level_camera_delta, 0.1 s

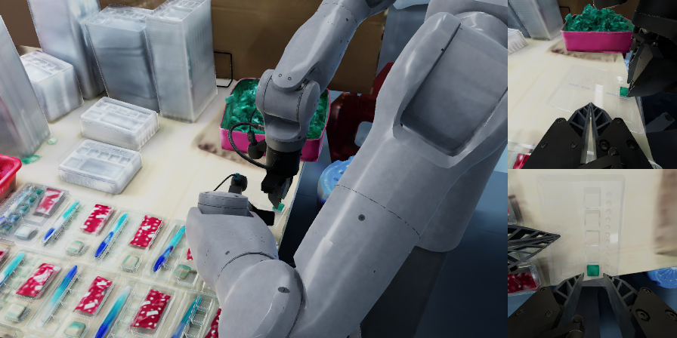R 67 730 762, 0 100 0, 44 0 90, 30. L -11 739 731, 11 64 76, 99 0 -14, 0. Camera 759, 1 65 76, 100 -2 0

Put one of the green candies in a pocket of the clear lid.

R497463501500512501501 L500500500500500500501
